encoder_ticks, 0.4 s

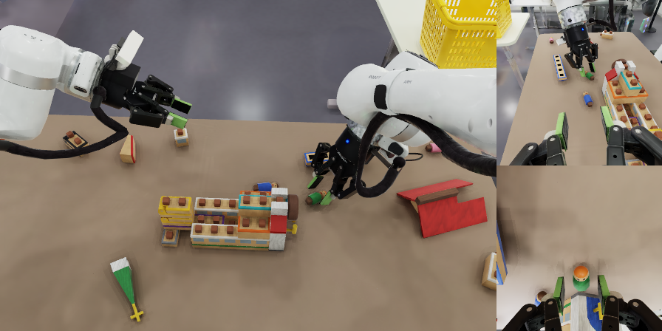R joints 3 24 11 -109 28 121 56, 542 -169 27, -26 43 -87, -86 -51 0, 45. L joints 1 19 -7 -105 -69 105 114, 603 127 196, -7 -91 -40, -99 1 16, 45. Camera 12 -32 778, 62 3 -78, 4 -100 0
2084,2324,2173,809,2372,3422,2690,45,2062,2269,1967,857,1265,3244,3340,45

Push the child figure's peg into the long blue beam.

2088,2329,2175,803,2375,3434,2688,45,2062,2269,1967,857,1265,3244,3340,44
